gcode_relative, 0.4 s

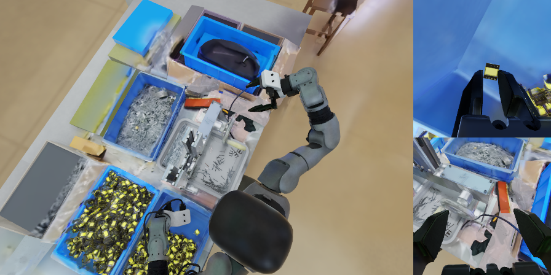R 173 -341 263, 68 43 -59, 52 -85 -3, 82. L 237 134 34, 10 -15 -98, -55 82 -18, 17. Camera 146 -6 853, 13 -23 -96, -86 -50 0

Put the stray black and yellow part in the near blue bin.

T2 G91 G1 X-0.1 Y0.5 Z-2.4 A0.3 B-0.6 C-0.8 S3.8
